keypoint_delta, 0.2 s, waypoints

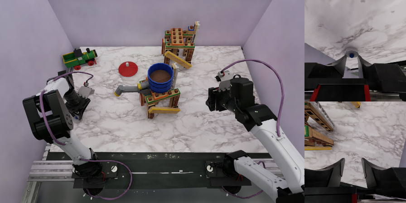R 280 673 375, -19 65 73, 96 -1 26, 58. L -386 818 366, -1 100 -2, 90 0 -44, 37. Camera 848, 0 88 48, 100 0 0

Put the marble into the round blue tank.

R500500500496500499504500501 L500501500467500518533499485
